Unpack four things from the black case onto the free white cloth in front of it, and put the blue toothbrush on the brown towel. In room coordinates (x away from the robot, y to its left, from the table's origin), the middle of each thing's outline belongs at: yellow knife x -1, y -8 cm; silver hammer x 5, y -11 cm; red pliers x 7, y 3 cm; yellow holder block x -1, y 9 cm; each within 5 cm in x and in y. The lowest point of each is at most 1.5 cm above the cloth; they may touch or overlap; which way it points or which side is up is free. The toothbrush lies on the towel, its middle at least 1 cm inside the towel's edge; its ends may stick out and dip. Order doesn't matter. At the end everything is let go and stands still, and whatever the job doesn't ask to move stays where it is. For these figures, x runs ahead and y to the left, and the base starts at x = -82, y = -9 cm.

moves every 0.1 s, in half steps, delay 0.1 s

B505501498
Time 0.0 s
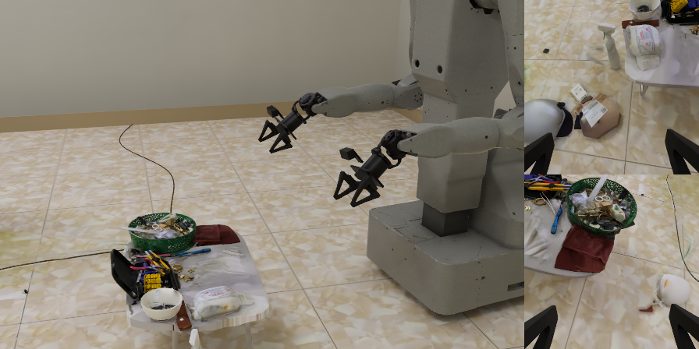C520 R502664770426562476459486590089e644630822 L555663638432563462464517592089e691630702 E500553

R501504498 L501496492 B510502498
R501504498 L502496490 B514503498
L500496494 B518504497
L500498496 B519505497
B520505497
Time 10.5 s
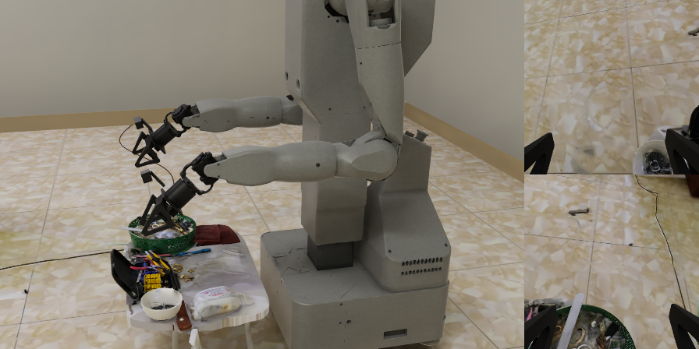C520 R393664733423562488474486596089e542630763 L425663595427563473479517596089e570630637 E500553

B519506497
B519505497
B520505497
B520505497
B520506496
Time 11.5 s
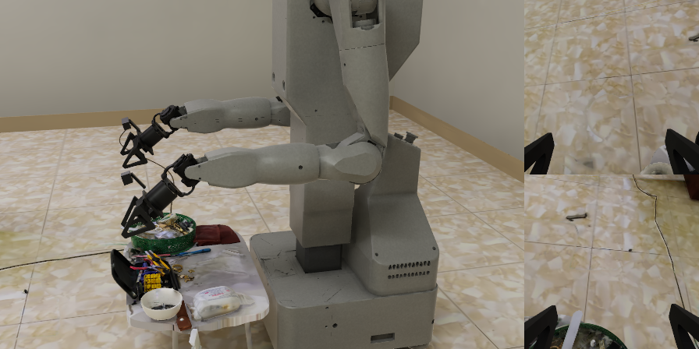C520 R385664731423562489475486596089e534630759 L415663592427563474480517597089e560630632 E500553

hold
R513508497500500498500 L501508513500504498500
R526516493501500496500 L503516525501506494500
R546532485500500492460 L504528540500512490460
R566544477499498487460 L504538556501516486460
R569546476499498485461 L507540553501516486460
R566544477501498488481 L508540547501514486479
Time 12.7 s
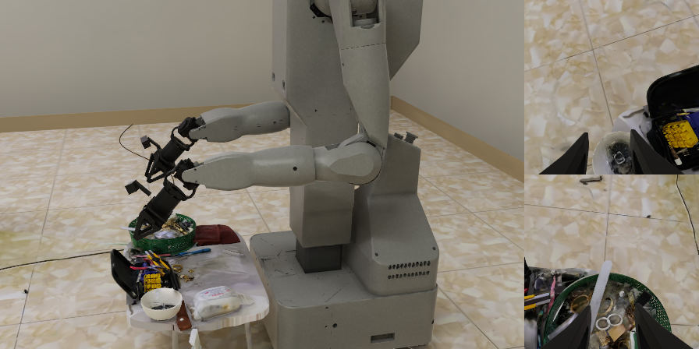C520 R406679724433573488472490595035e548629756 L417678615435576491504515599033e561629629 E500553

R566540479501500488500 L506540550499516485500
R550532484500498492500 L504528540500510490500
R553534483500498490500 L501526535500510490500
R554534485500500490500 L501532545501514488500
R565540481501500488500 L501538551499516485500
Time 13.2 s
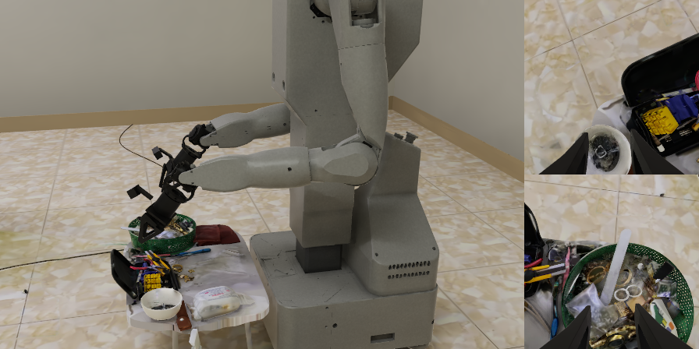C520 R418686720439578487470492595035e555628755 L419685626442582498516514598033e558629627 E500553

R548528486500500492500 L500524537500510490500
R553534483500498490500 L502526531500510490500
R555536483500498490500 L503532542501514488500
R565542483501498488500 L503540552501516486500
R548530486500500492500 L500524537500510492500e481500510
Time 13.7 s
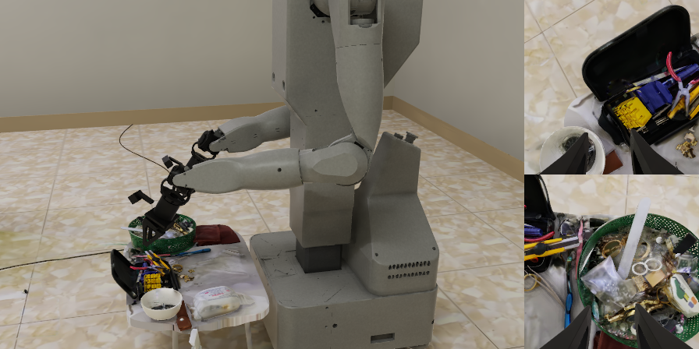C520 R429693716445582487469495595035e561627753 L420694638452587506529510595033e553629626 E500553

R554532485500500490500 L499524533500510492500
R559536484500500490500e523492509 L501532543501514488500
R568542480501498488500e526492512 L503540560501516484500
R550532484500496490500 L497522540500510492500
R550534494502498490500 L497522534500510492500
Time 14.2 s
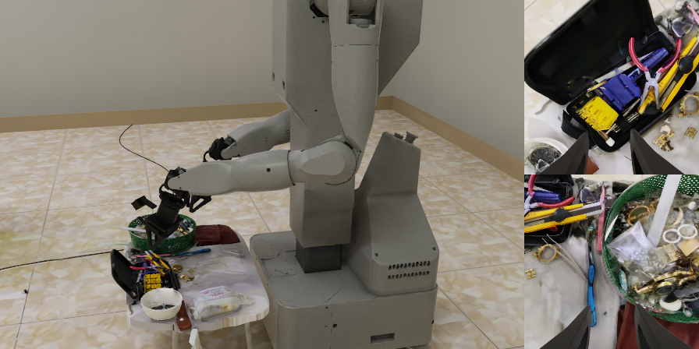C520 R442700710452586486468498595035e567625752 L422702650462592511541506591033e547629626 E500553

R553536493502500490500 L501532545501514488500
R563542485501500488500 L500536555501516486500
R548530486500500492500 L497522534500510492500e473498519
R538534484499500494500e505498507 L493522525501506496500e478500524
R523536489501500494500e494502511 L496530526501506496500
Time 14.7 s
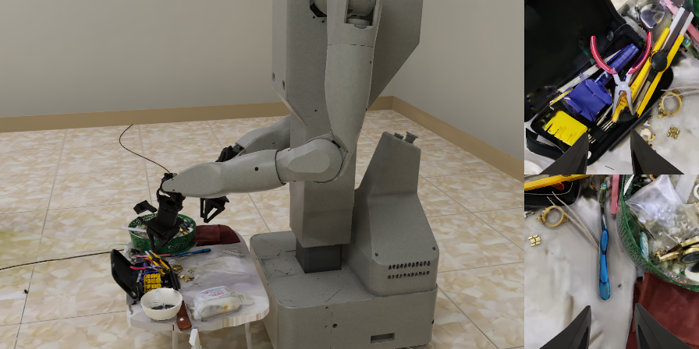C520 R453708708458590487468499595035e571624752 L422709659471595515551502586033e540628628 E500553

R521538490 L503536525501506494500
R506524499 L500522518501504496500
R496518499 L496514511
R490518498 L494516507
R488518497e477508511 L497518503
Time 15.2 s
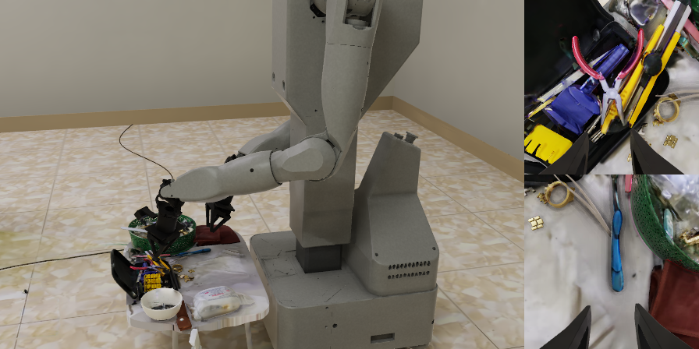C520 R457715706461591487467500594035e571624752 L423715662474595516553500585033e537628631 E500553

R488514497e479506514 L499516504
R489512502 L497512503
R491514504 L495512503
R491516502 L495512503e495500522
R492510500 L495508503e497502522
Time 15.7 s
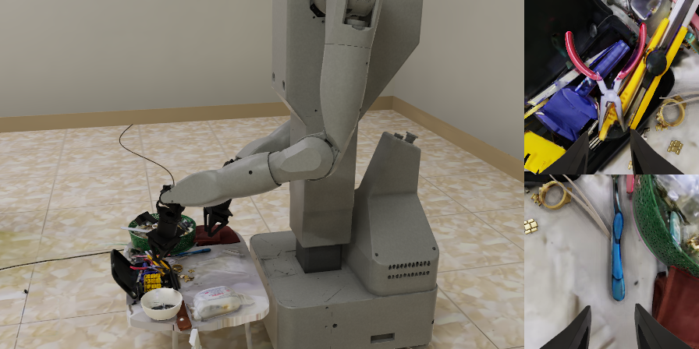C520 R456719705461591487467499594035e567625753 L423720662475595516553500585033e536628632 E500553

R496504501 L498502510
L500500508
hold
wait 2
R496518501503498488495 L492508510500498500500
R493534503505498478495 L482514519500494500500
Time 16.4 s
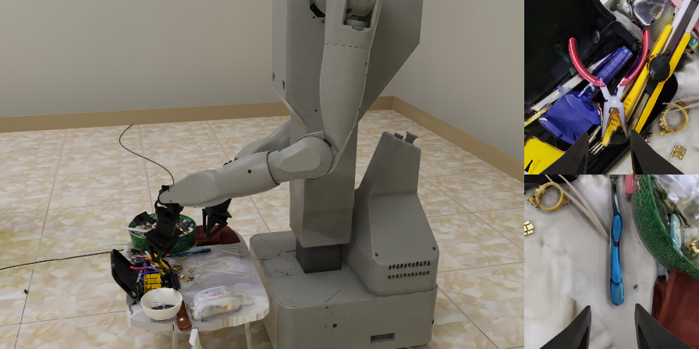C520 R455720705462592487467500594034e565626753 L422720663474595516553500585033e535628635 E500553

R483542503510498473500 L476518526500492500500
R471540500509498475500 L469512528502492500500
R474534496505498485500e436514492 L471510518
R483528492502500492500e455508501 L482514508
R491524496 L494518501
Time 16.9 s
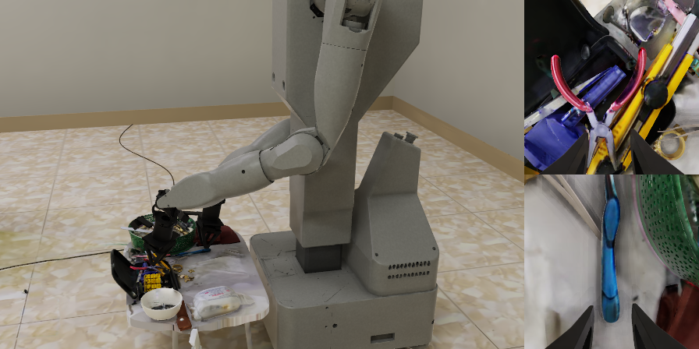C520 R451730705480598491466501594030e552629749 L418725668474595515549499587033e529627642 E500553

R495528505 L498520498
R497524505 L499516496
R498516502 L497512497
R494504499 L499512496
R500500500 L500500500 B500500500
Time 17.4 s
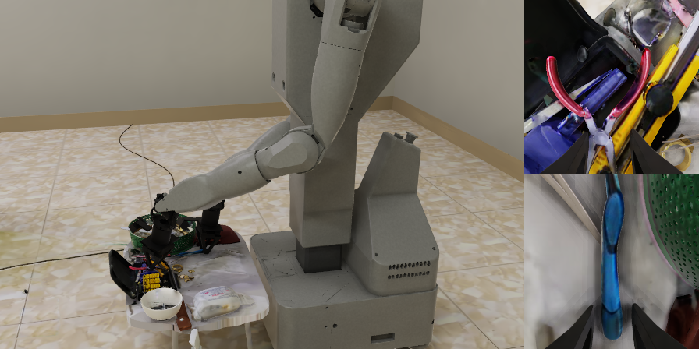C520 R452735706481598492466501594030e549629749 L417728668474595516549499587033e527626644 E500553

R500500500 L500500500
hold
hold
hold
hold
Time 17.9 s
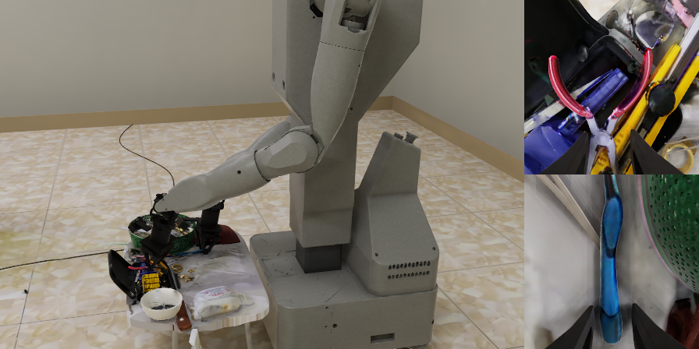C520 R452735706481598492466500594030e548629749 L417728668474595515549500587033e526626644 E500553

L498504502502500498495
L494504501500500498495
R500500500498500500495 L494502501500500500490
R500500500498500500495 L496500501500500500490
R500500500500500500490 L498500500500500500490
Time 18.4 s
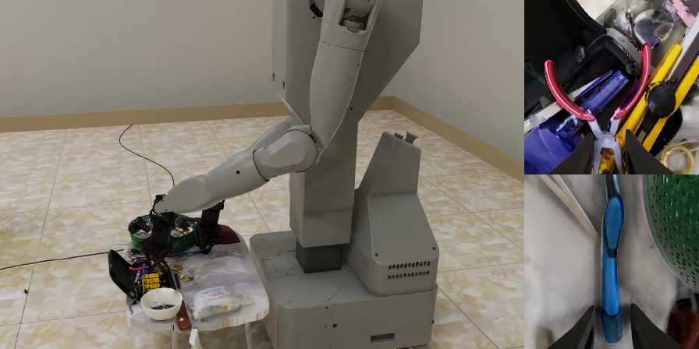C520 R452735706481598492466501594026e548629749 L417729668474595515549499587024e526626644 E500553

R500500502500500500490 L498500500500500500490
R500500500500500500490 L500500498500500500495
R500500502500500500492 L500500500500500500495
R500500500500500500493 L498500498500500500495
R500500502500500500493 L498500500500500500505
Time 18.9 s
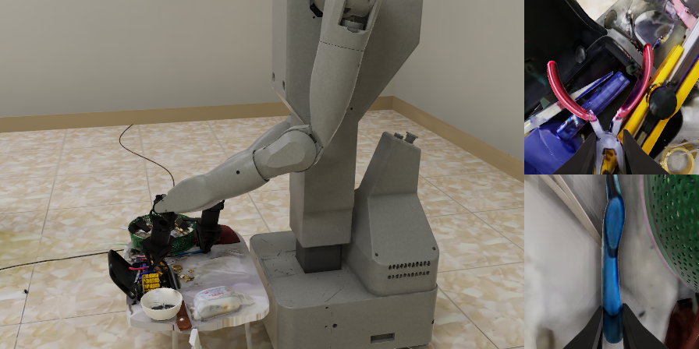C520 R452735705481598492466501594015e548629749 L416729668474595515549499587022e525626644 E500553

R500500502500500500505
hold
R500488502500500502500 L502484500
R500476502499500506500 L502468500
R502462500498500508500 L496446499
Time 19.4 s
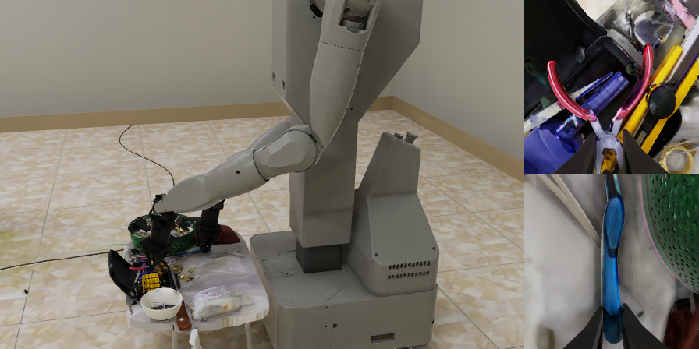C520 R451733705479597491466501594015e549629750 L416726669475595516549498587022e526626644 E500553

R510460502e527494528 L495438497
R511468504500500502500e518496529 L498462489
R505476505 L500486492
R501482506 L501498496
R503484503
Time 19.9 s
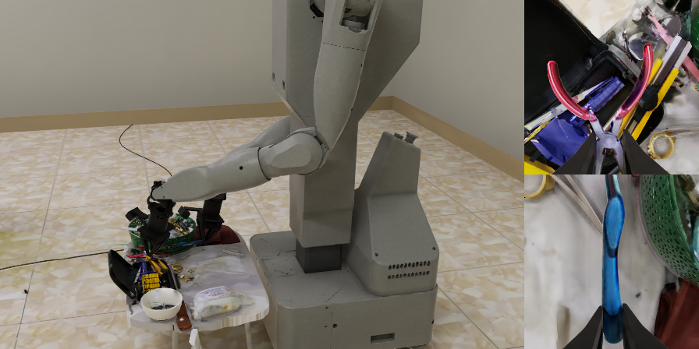C520 R452726705477597491465501594015e553629754 L415718669474595516548498588022e529627642 E500553

R503486503
R503486505500500502500
R503488505e502498519
R503494505e500498518
R501500506
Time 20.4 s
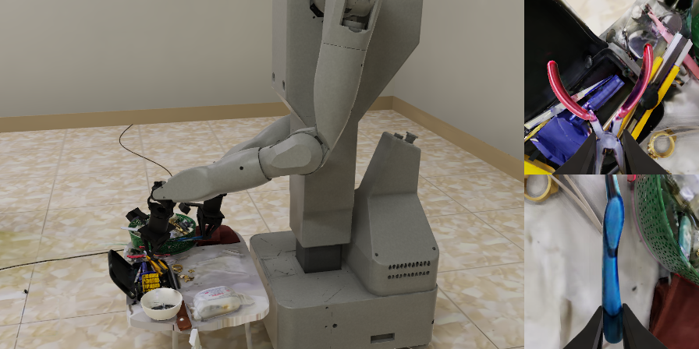C520 R453723706476597491465500594015e555628756 L416718669474595516548499588022e529627642 E500553

hold
hold
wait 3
R503500515500492500500 L519500496500508500500
R508500537500482500500 L537502490500514500500
R507500561502474498500 L560508476500522500500
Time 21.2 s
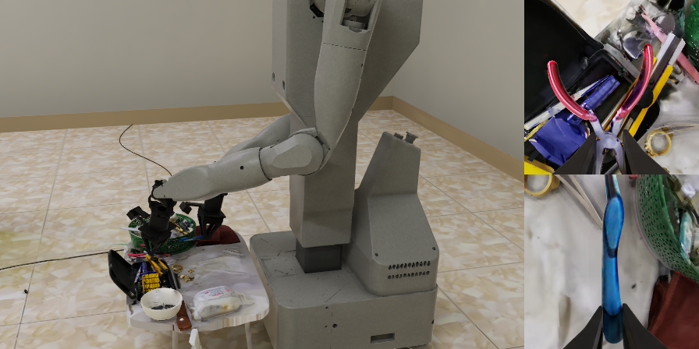C520 R454722706477597489461502592015e554628760 L417717670474595518552498586022e531627639 E500553

R505502583506474499500 L575514465498524500500
R502502584506474501500 L580514460496524499500
R504500577506474501500e462472610 L578512462498524500500
R508500565504472501500e459468606 L574508469500526500500
R508500567504472499500 L574506471498528502500e553494444
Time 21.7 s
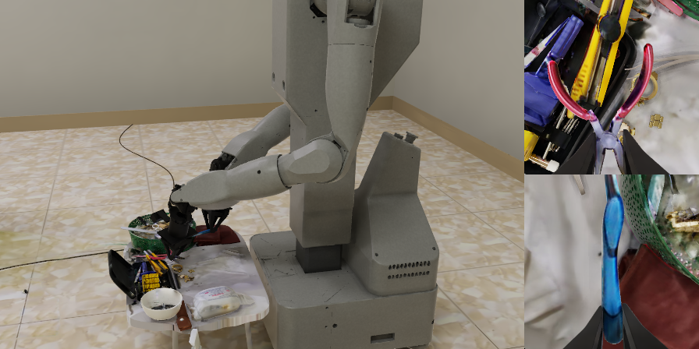C520 R458724720481597485442501582015e549624783 L434719665479595523569498573022e543628625 E500553

R490496555503482503500 L546506475498516502500e537496471
R488494557503484503500 L549508482500516500500
R499496553503478503500 L561506482500522498500
R509498555502472500500 L572502481500528500500
R497498553504484501500e465468558 L545504471498514502500
